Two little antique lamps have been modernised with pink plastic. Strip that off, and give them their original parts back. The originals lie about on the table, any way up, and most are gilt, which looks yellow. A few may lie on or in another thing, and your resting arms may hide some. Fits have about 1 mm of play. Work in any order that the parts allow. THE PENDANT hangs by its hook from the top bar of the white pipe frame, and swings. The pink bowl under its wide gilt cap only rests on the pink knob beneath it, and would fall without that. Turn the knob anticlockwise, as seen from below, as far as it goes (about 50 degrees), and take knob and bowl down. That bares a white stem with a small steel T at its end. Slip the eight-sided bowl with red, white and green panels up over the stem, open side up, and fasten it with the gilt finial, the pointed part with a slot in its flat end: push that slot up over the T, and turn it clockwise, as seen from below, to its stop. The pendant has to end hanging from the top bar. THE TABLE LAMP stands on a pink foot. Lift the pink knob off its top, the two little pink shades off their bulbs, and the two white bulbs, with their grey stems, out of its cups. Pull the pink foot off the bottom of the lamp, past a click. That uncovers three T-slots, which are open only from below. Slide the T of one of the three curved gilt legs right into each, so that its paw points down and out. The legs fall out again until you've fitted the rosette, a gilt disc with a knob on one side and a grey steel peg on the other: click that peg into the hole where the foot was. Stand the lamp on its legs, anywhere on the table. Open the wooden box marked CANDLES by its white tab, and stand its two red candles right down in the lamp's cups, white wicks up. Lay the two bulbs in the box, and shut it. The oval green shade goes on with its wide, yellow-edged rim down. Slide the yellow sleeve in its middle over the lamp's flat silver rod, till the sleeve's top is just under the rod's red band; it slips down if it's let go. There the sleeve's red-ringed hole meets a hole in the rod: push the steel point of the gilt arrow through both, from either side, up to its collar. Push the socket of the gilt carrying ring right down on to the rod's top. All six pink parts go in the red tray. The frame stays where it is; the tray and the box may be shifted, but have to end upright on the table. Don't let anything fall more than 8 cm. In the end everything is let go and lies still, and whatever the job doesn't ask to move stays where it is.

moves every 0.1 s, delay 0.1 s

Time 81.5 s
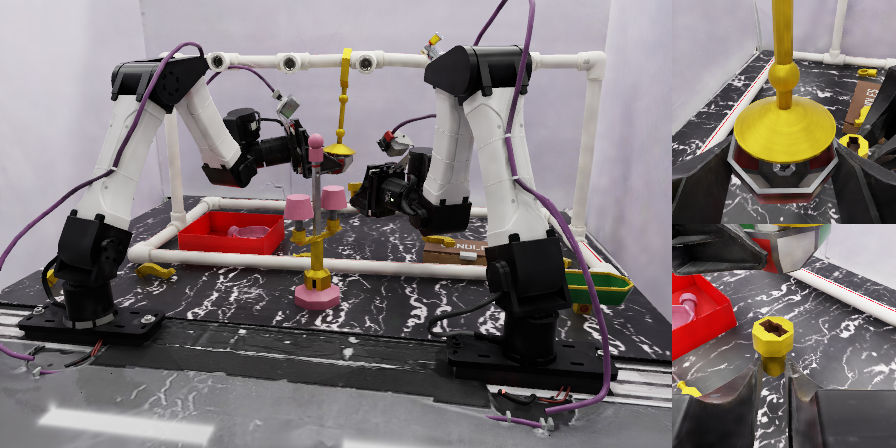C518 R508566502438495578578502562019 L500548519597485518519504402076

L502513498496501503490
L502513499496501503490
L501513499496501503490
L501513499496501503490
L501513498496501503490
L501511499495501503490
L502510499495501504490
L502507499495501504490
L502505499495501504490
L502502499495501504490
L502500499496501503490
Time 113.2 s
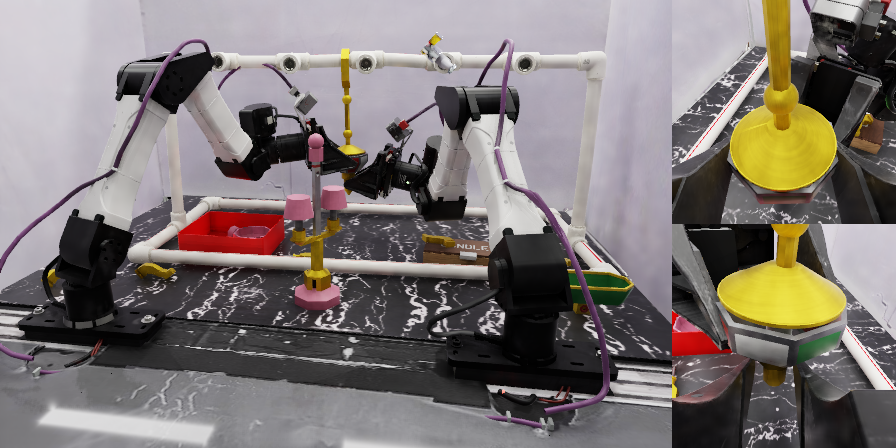C518 R505560516407483531533491594034 L508547518598489517517501401076

R500518500490500499500
R501518502491502499500
R502518504491503499500
R504516509492508500500
R507515514493514501500
R508515514492523501500
R510514512492531502500
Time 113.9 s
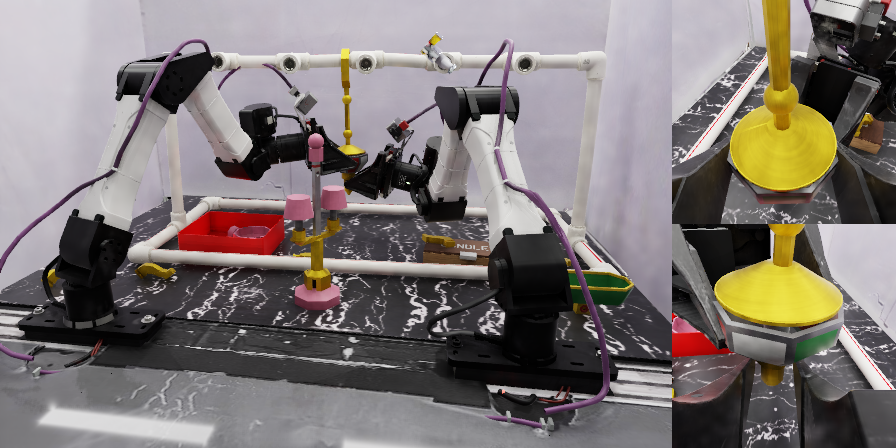C518 R505560517408482535537492592034 L508547518598489517517501401076

R510510510492536501500
R508497509495538501500
R509489511498540500500
R513492511498541499500
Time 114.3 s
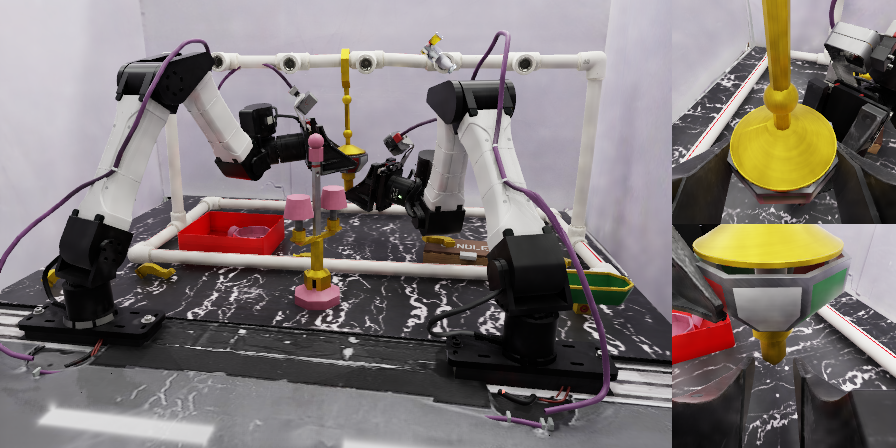C518 R506566516419484557557499582034 L508547518598489517517501401076

R513499508496539499500
R512503505495537498500
R508503502495530498500
R506501501496524497500
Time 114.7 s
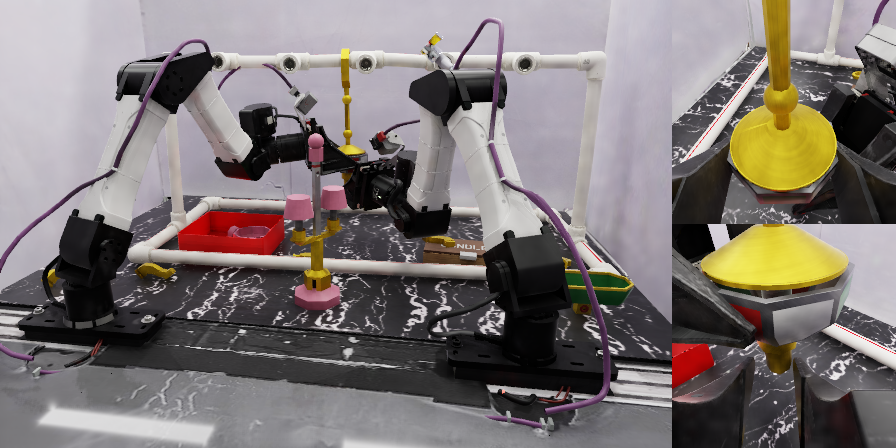C518 R504564516440483578579500561034 L508547518598489517517501401076

R508500501497517497500
R508501501497511496500
R508501500497507496500
R508500500497505496500
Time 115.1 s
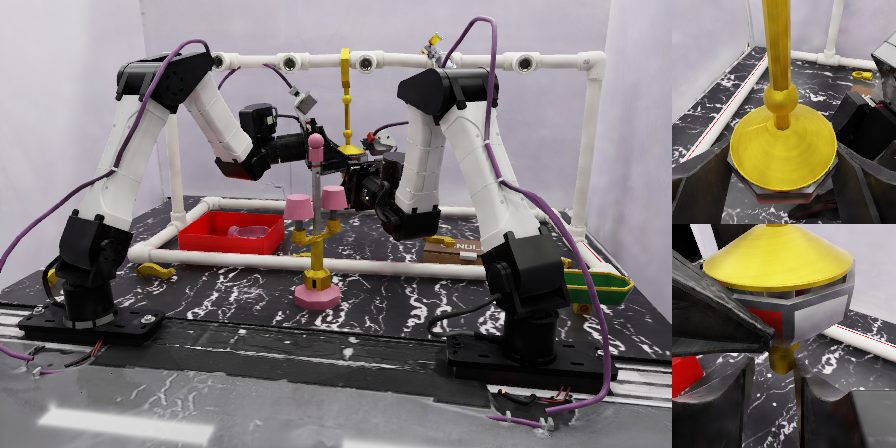C518 R504564517454483587588501547034 L508547518598489517517501401076

R506500499497504496500
R505500499497503496500
R504501499497503496500
R502504499496502497500
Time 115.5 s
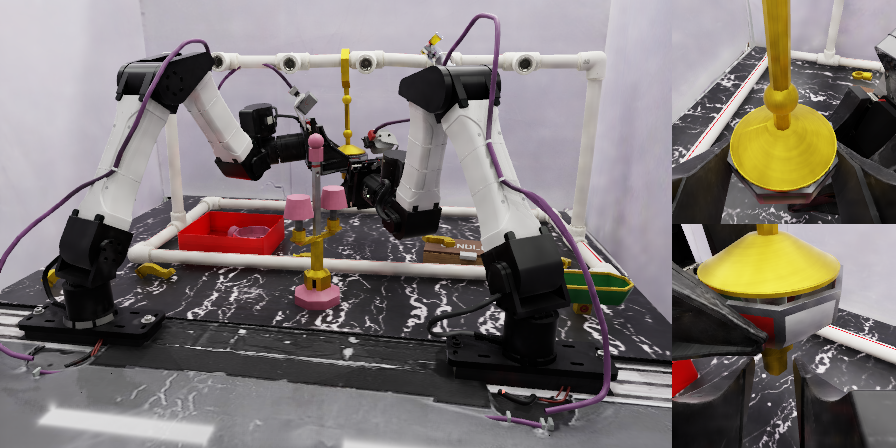C518 R505563517456483588590500544034 L508547518598489517517501401076

R501509499496501498500
R499510499496500499500
R499507499
R499503500
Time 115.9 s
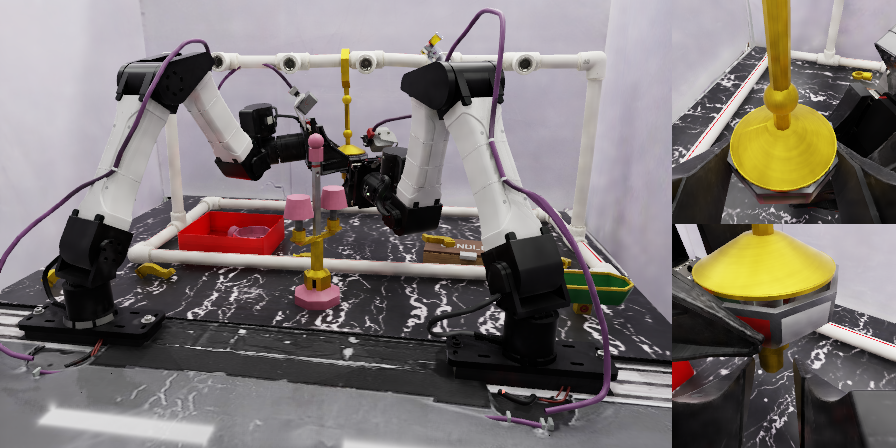C518 R506563517458486590591499542034 L508547518598489517517501401076

R499501500
hold
hold
R499500500501499500473
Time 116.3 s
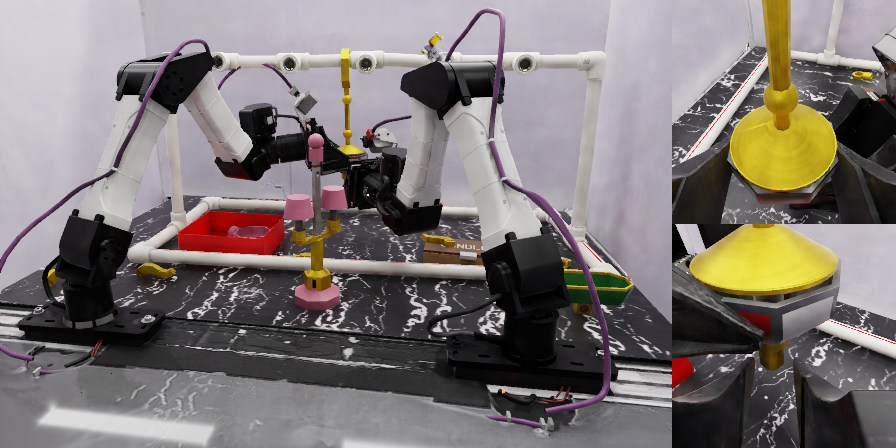C518 R506564517458487590591499542034 L508547518598489517517501401076

R499500500501499500473
R499500500501499500481
R499500500501500500489
R499500500501500500489
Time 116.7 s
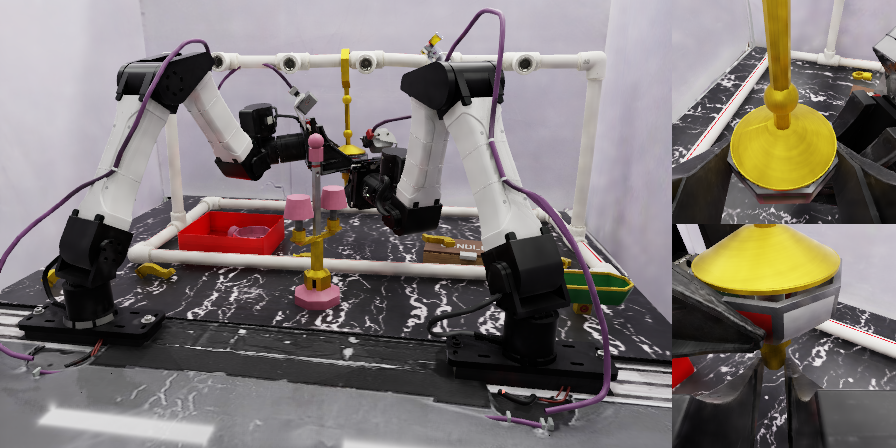C518 R505564517458487590590499543019 L508547518598489517517501401076

R499500500501500500489
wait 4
R495500497500490500490
R490500494500481500490
R491501494500477500490
R489501493500473500490
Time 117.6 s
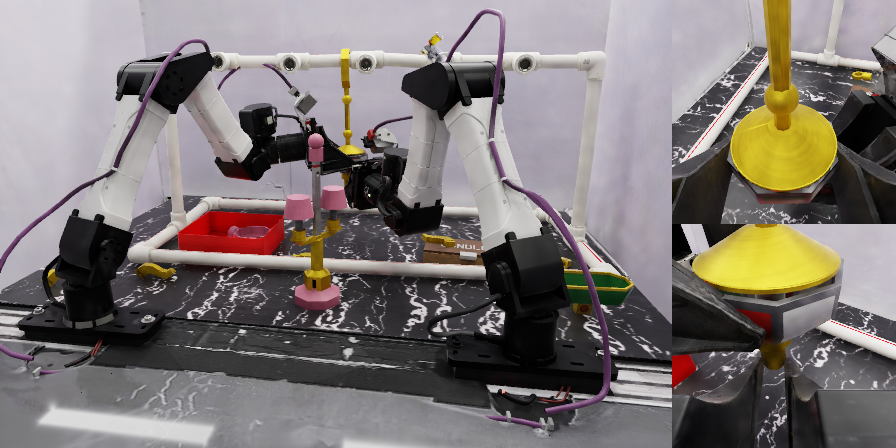C518 R505564516454487588588499547019 L508547518598489517517500401076

R489502493500472500490
R489502493499472500490
R489503493499472499490
R489503493498472499490
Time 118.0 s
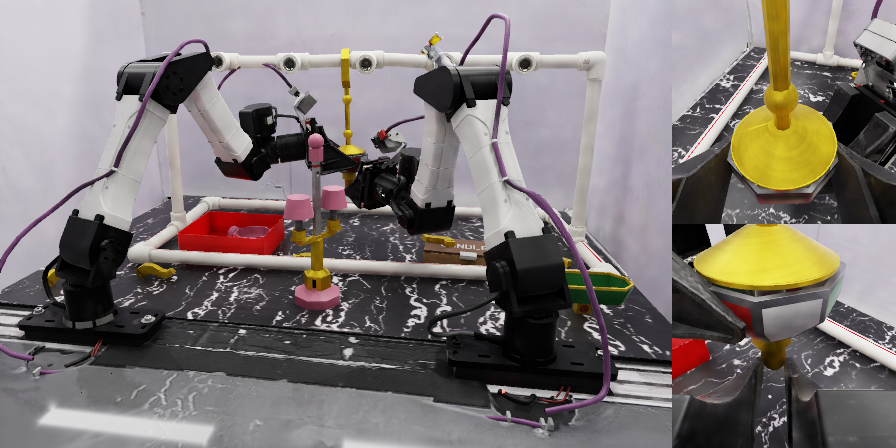C518 R506564516438485577578498563019 L508547518598489516517501401076

R490504493498473499490
R491504492497473499490
R494503496497476499490
R497503499498479499490
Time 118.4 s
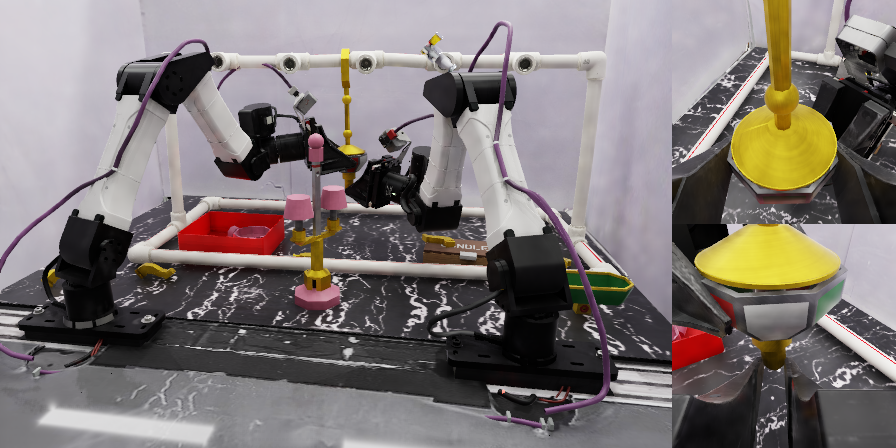C518 R506564517424485563564497576019 L508547518598489517517501401076

R496503498497484499490
R496503496497488499490
R497504495496492500490 L500501498
R497503496496493500490
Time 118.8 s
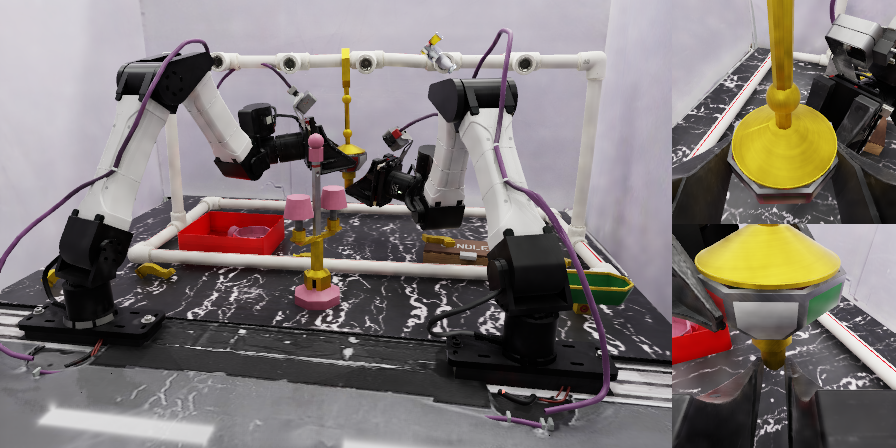C518 R506564517418484555556496583019 L508547519598489518518501402076

R497503496496493500490
R497503496496494499490
R497503496497495499490
R498504496497496499490
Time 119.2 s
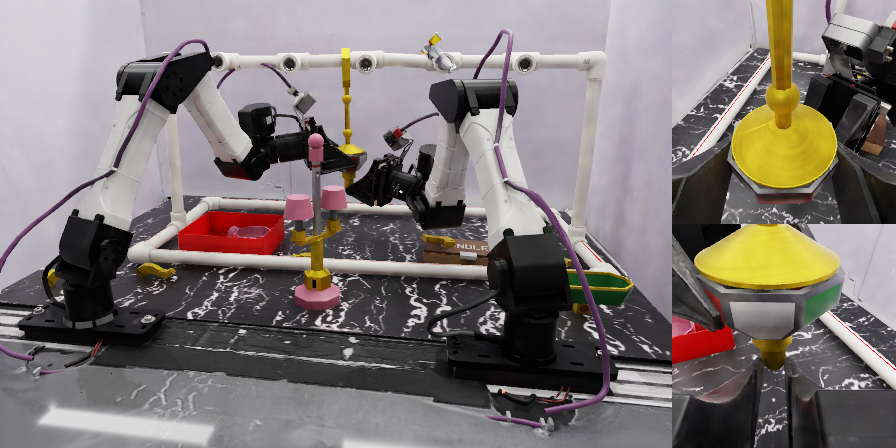C518 R506564517417484553554497584019 L508547519598489518518501402076

R499503497497497499490
R499503498
R499503499
R500503499
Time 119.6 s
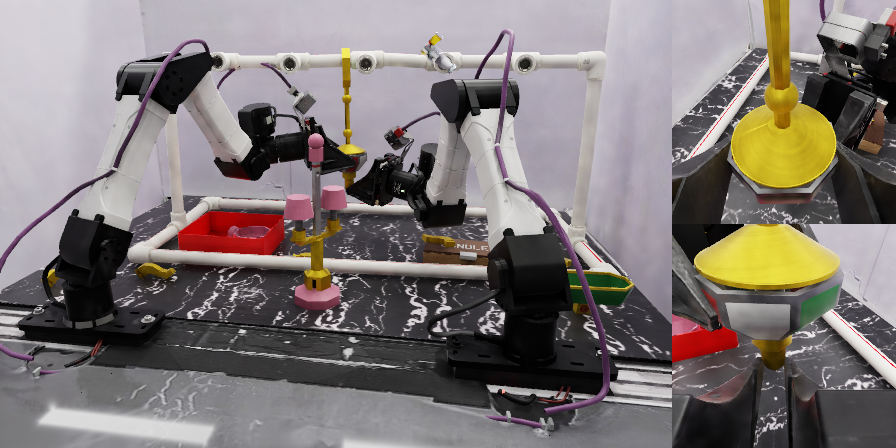C518 R506564517415485551552497585019 L508547518598489517517501401076

R500503499
R500503499
R500504499
R500503499
R500503499
R500503499
R500503499
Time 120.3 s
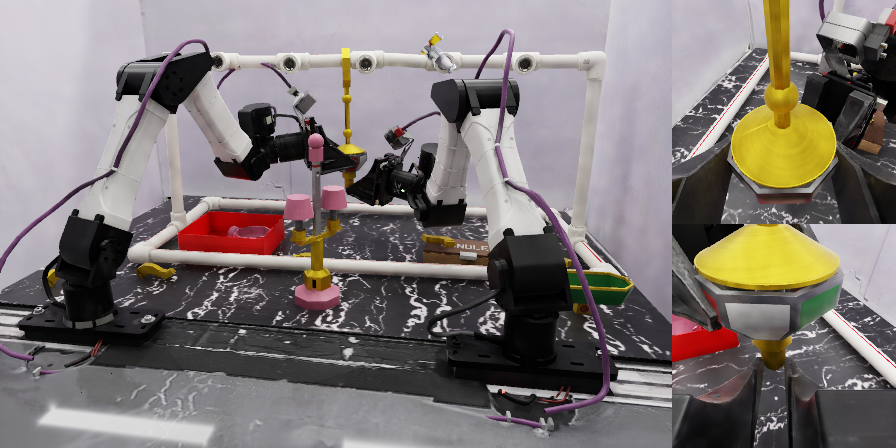C518 R506564517415485551552497586019 L508547518598489517517501401076

R500503499
R500503499
R500503499
R500503499
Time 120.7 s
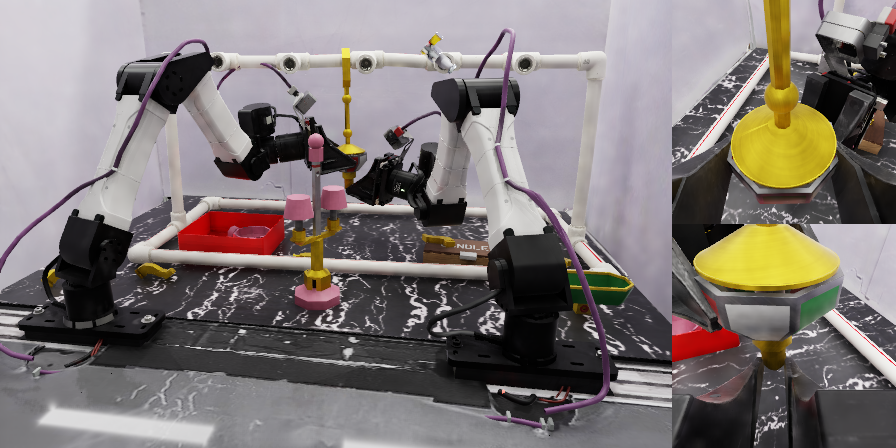C518 R506564517415486551551498586019 L508547518598489517517501401076

R500503499
R500503500
R500503500 L500501500500500500514
R500503500 L500501500500500500514
R500503500 L500501500500499500512
R501503500 L501485501505499497500
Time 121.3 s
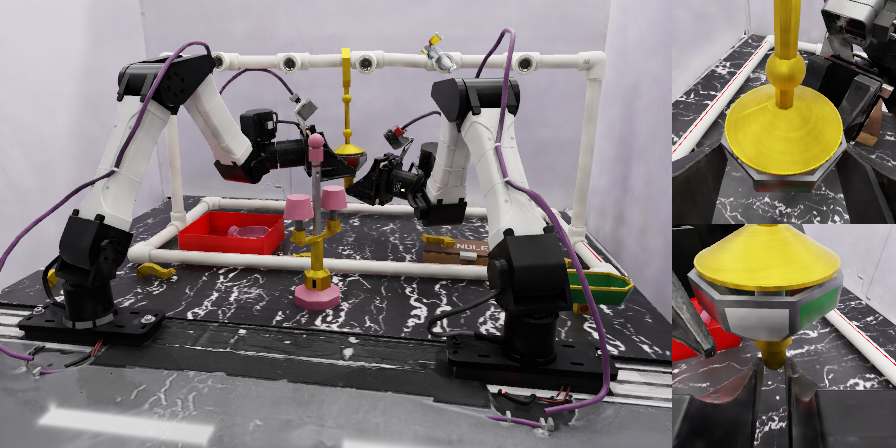C518 R506564517415486550551498586019 L508553518598494517517494402088

R501503501 L501469502510499495500
R501503501 L501466503511499494500
R501503501 L501467503511499494500
R501503501 L501467502511500494500
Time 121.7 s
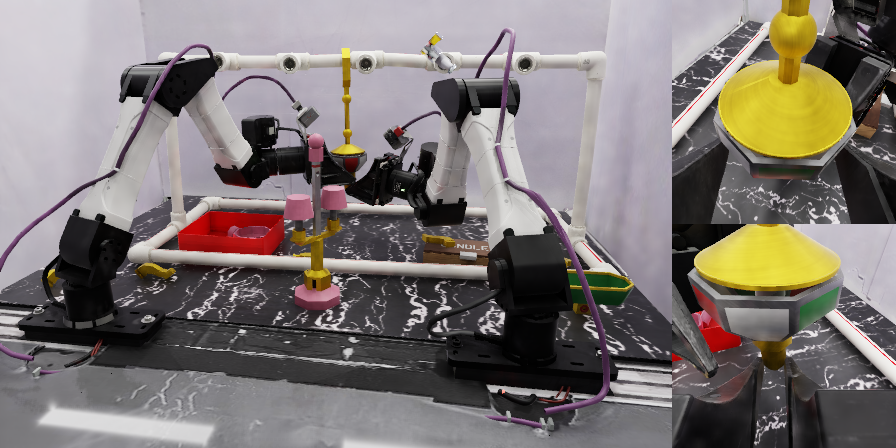C518 R506564516415486550551498586019 L508556518598496518517492402089

R501502501 L502469500510501495500
R501502501500501500514 L494476499508501496500
R501502501500501500514 L487487497505501498500
R500502500500501500512 L480499495
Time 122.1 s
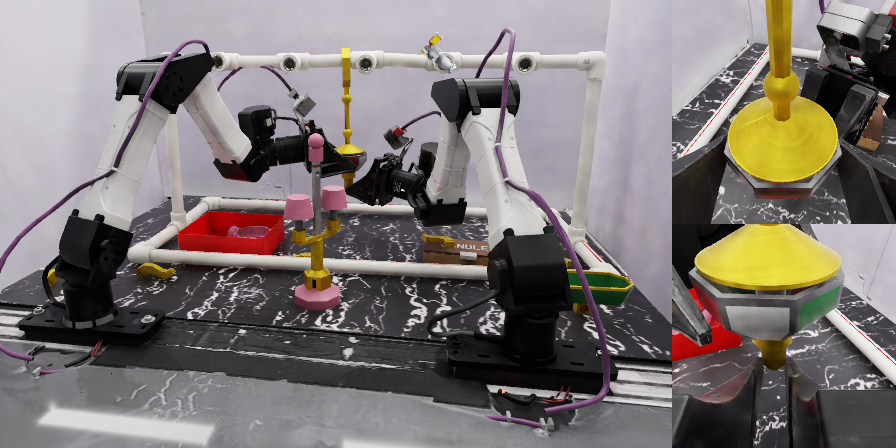C518 R505565516414487549550500587025 L508547518598489517517500401089

R500492504504502501500 L474509493
R506488502506502501500 L470515494497501502500
R512489499506502501500 L469516494496501502500
R519490495505502501500 L471515494496501502500
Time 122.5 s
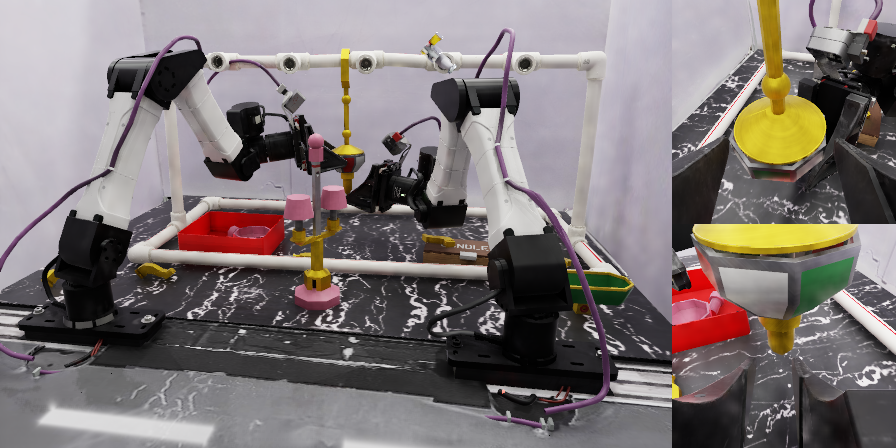C518 R505568514413491548548504587031 L502546517598488517517504402089

R522488493505501500500 L473514494495500502500
R521482498507502501500 L480512495495501502500
R522477500508503501500 L487511496495501502500
R519473500509502501500 L493512496496502502500
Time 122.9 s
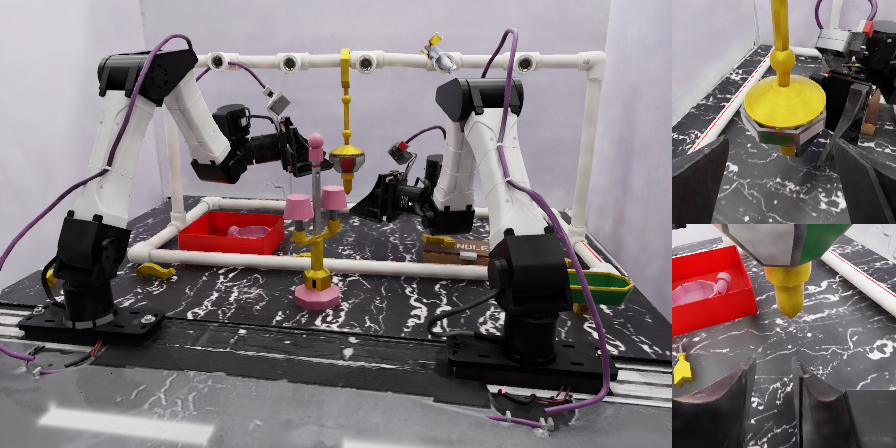C518 R509574510412495548548508588031 L495547516598488518518503402089

R518471498510502501500 L495513495495501502500
R516468502511502501500 L495513496495501502500
R516467504512503501500 L495514496495501502500
R514467504512503501500 L496512497495501502500
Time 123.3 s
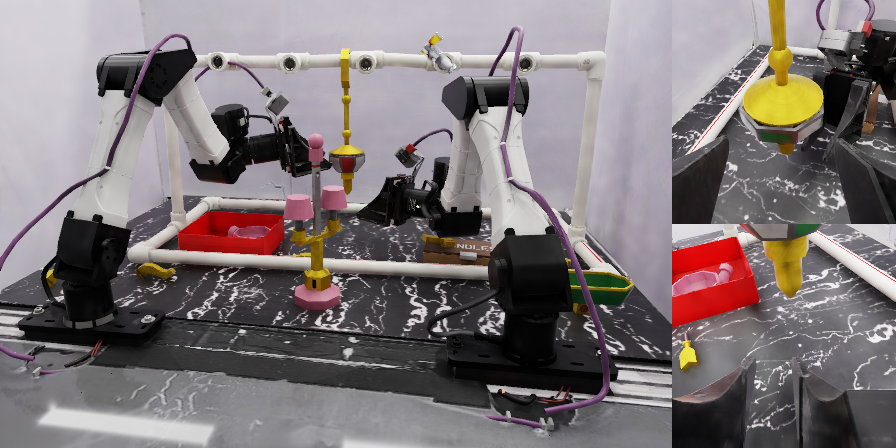C518 R512575508412497548547511587031 L495547516598488517518503402089

R515469503511503501500 L497509499496500501500
R516469504511504501500 L498506500
R516469505511504501500 L499505500
R513469506512503501500 L500504501
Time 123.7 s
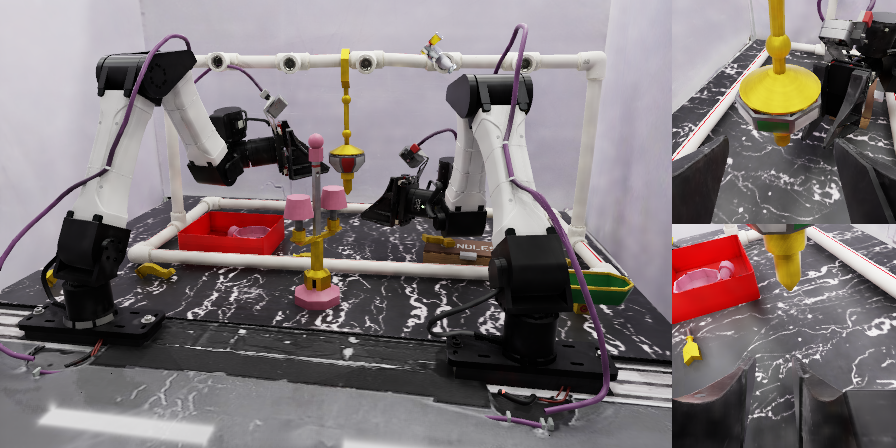C518 R514575507413497549548511587031 L494549515598489517517500401089

R510469507512503501500 L500503501
R508469508512503501500 L500503501
R508469508512503501500 L501503501
R508469508512503501500 L501503501
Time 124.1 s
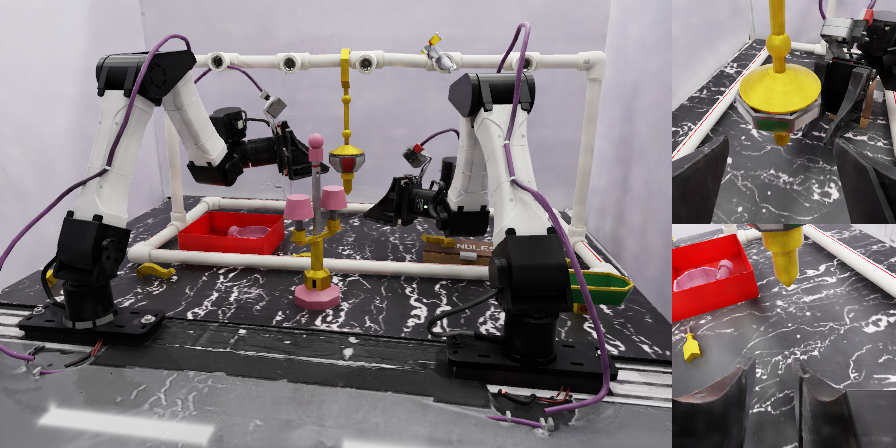C518 R515575506413498549548511587031 L494549515598489517517500401089

R508469508512503501500 L500503501
R507471507511503501500 L500503501
R505478506508502501500 L501503501
R502489504505501501500 L501502501
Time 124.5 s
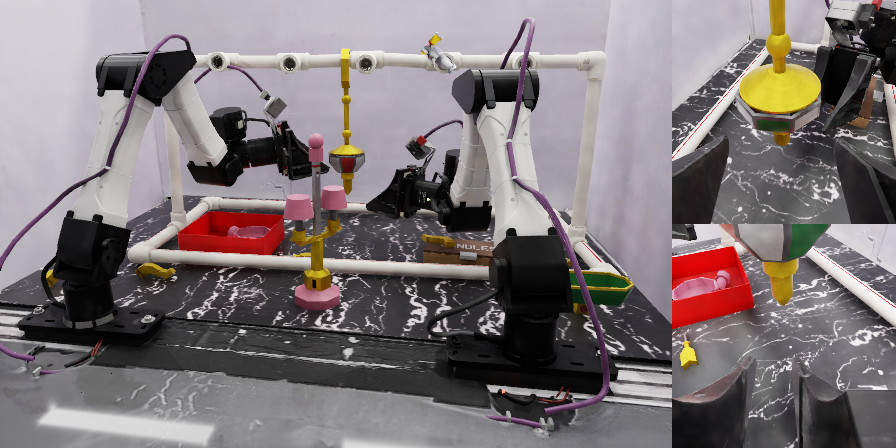C518 R517569508413493550549505587031 L494549515598489517517500401089

R501498503 L500502501
R501502502 L500502501
R501504502 L500502501
R501505502
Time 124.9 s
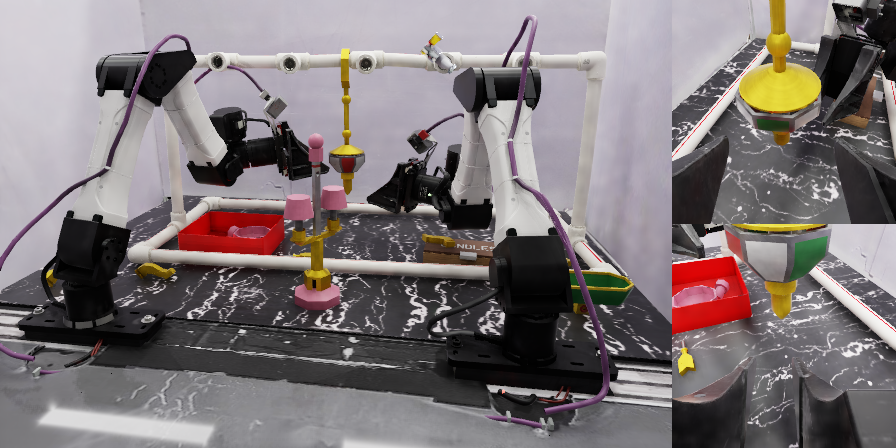C518 R517566508414491549549501587031 L494549515598489517517500401089

R500505502
R500505502
R500505502
R500504502
R500505502
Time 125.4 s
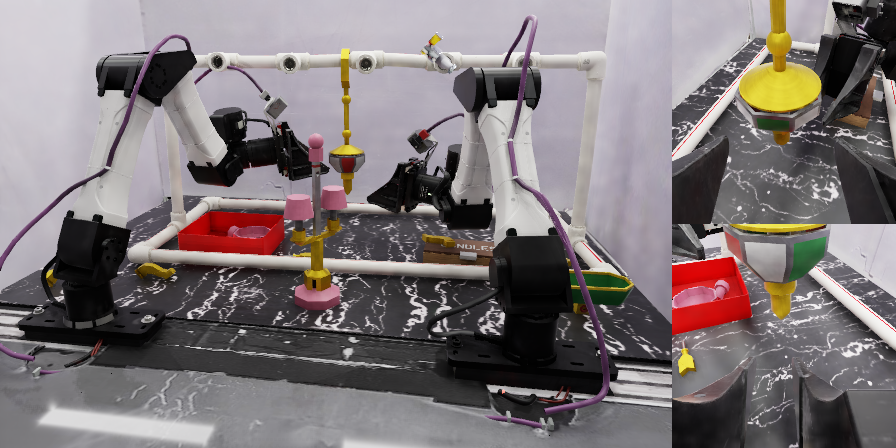C518 R517566508414491549550501587031 L494549515598490517517499401089

R500505501
R500504501
R500502500
hold
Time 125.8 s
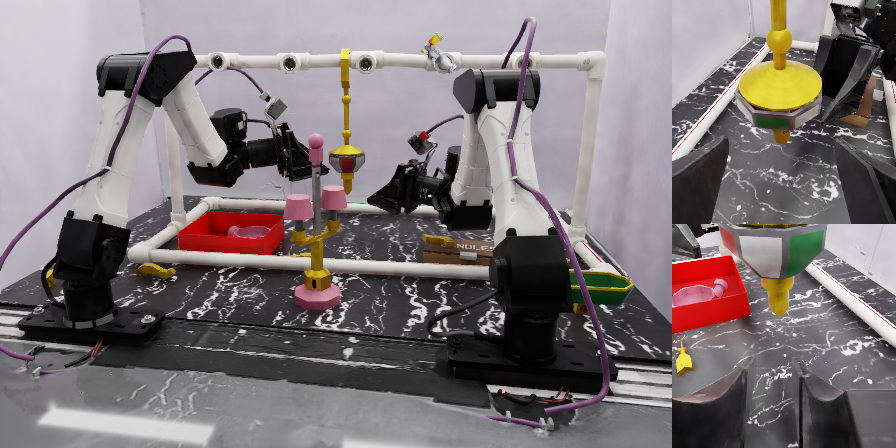C518 R517567508414491550550502587031 L494550515598490517517499401089

hold
R508512505489512499540
R517523510479524498540
R526530499470536495540
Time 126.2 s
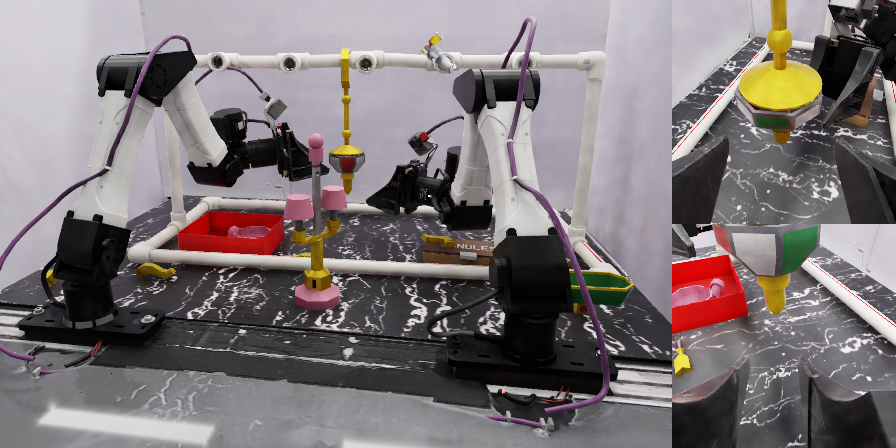C518 R518567509415491551551503586042 L494550515598490517517499401089

R532526485467542492523
R531511471471544488518
R527500464475544485508
R529498459478543483500
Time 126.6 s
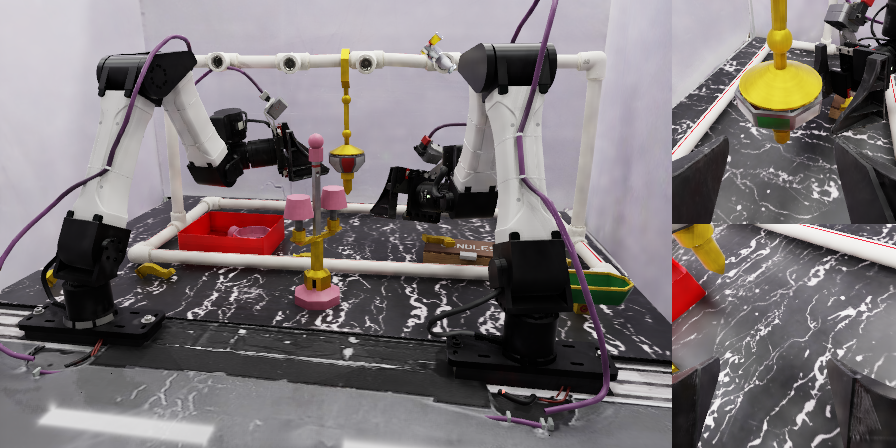C518 R526574506443518580582524552092 L494550515598490517517499401089

R534501456479544483500
R543512451478545483500
R550523445476546484500
R545529442473542486500
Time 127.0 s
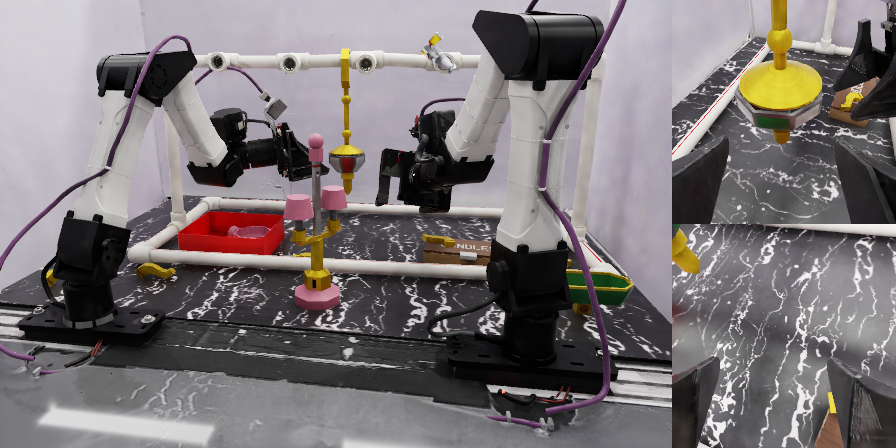C518 R532568496480536591598517514092 L494550515598490517517499401089

R538529441473539488500
R528522454474533493500
R520508471478530498500
R520501491483528503500
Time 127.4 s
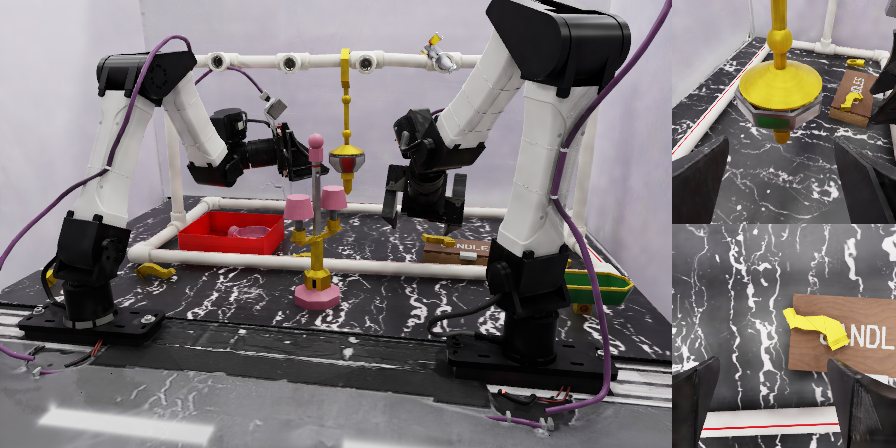C518 R540575483514559580597506478092 L494550515598490517517499401089

R520505500484526506500
R521513501486521505500
R522513502489517504500
R514507499493511503500
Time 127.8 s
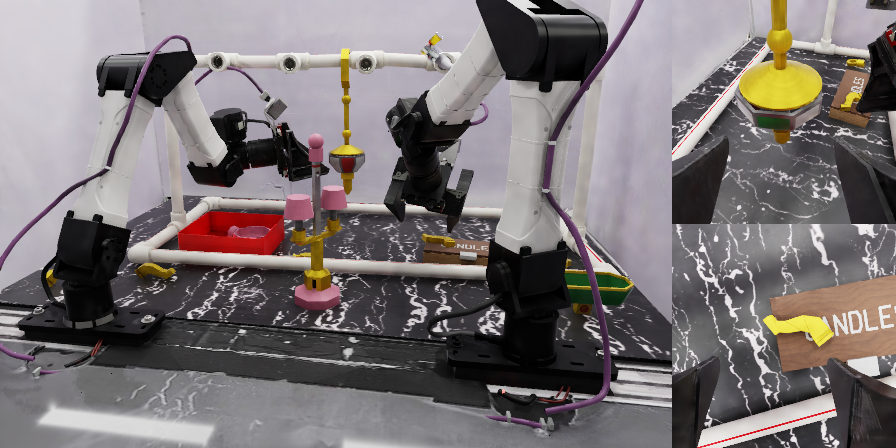C518 R544575486528569566589506456092 L494550515598490517517499401089

R507503498496505502500
R502500497
R500500497
R500500498
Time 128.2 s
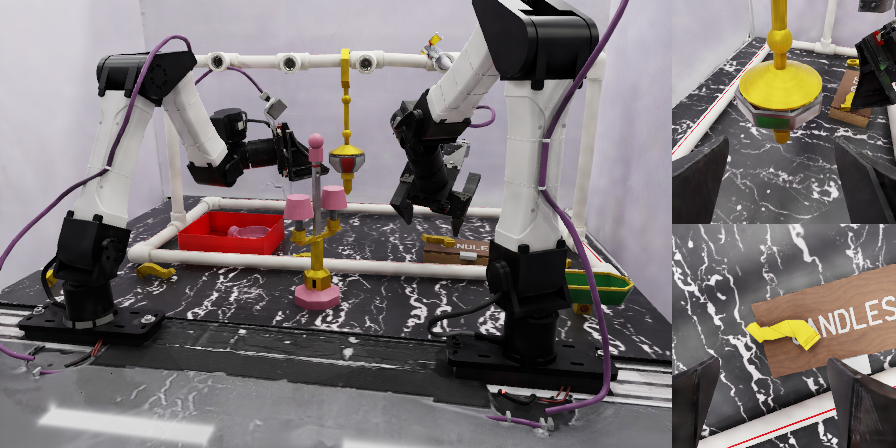C518 R547576486532572561586505449092 L494550515598490517517499401089

hold
hold
hold
R498499500
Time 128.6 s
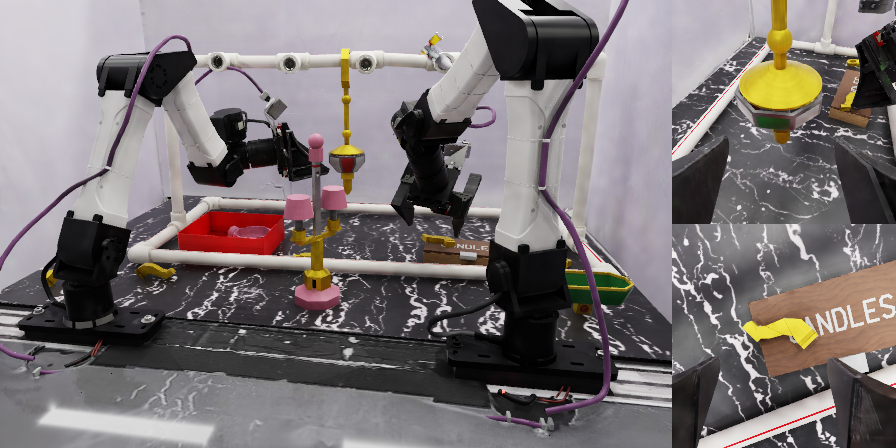C518 R547576485532573561586505449092 L494550515598490517517499401089

R498498500
R498498501
R499498501
R499498501
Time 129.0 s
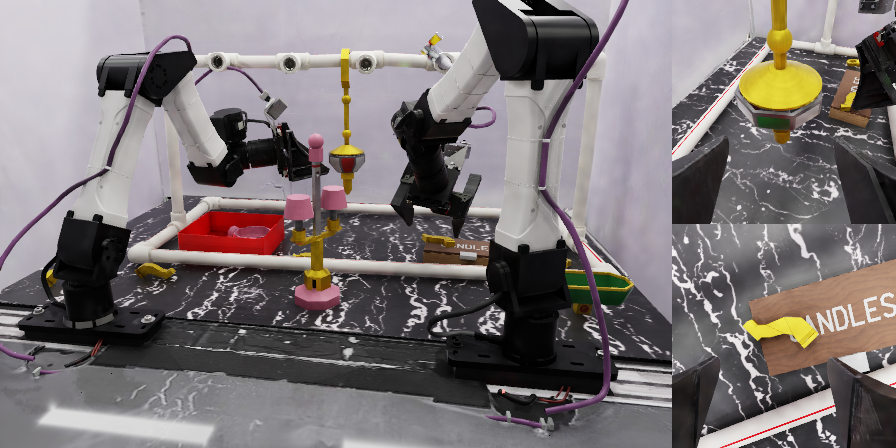C518 R547576485531573560586505449092 L494550515598490517517499401089

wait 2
R503504503499501499500
R505510507498502499500
R505510507498502499500
R507515506496503498500
R506516505496503498500
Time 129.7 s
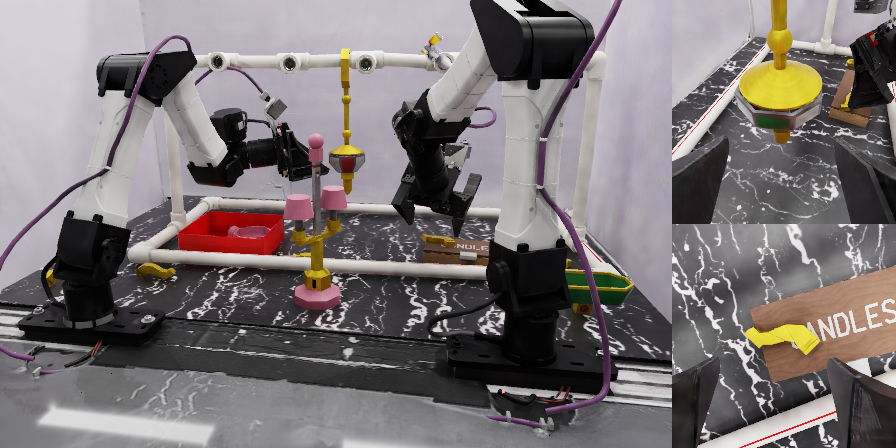C518 R548577487532574559585505448092 L494550515598490517517499401089

R506514507497503499500
R506512505497502499500
R506512504497502499500
R505511504497502499500
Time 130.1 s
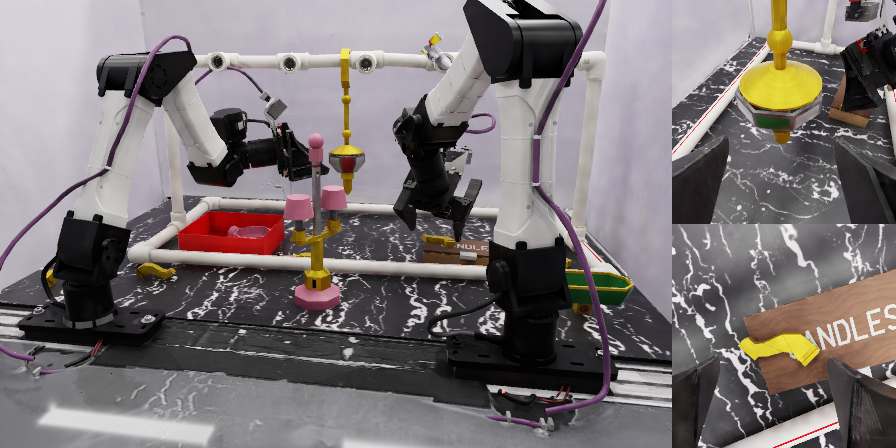C518 R549580489534575557584503446092 L494550515598490517517499401089

R504512505497501499500
R505513504496501498500
R504512502497501499500
R503509501
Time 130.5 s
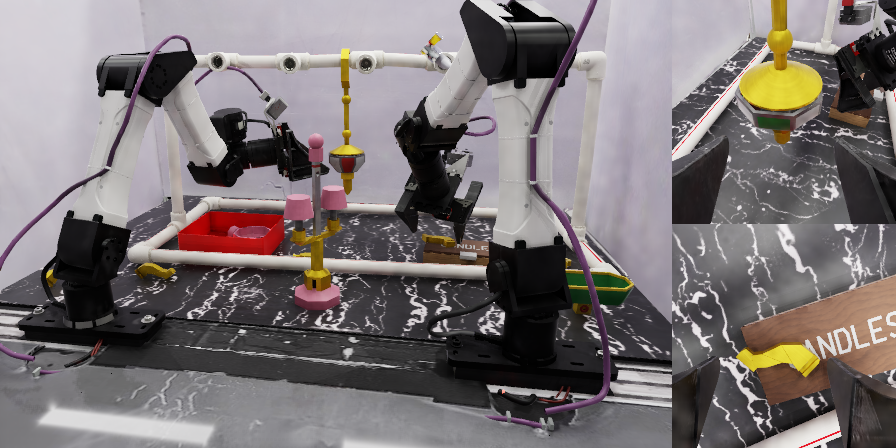C518 R550581490535576555583502445092 L494549515598490517517499401089

R502507499
R501507499
R501507499
R501506499
R501506499
R501504500
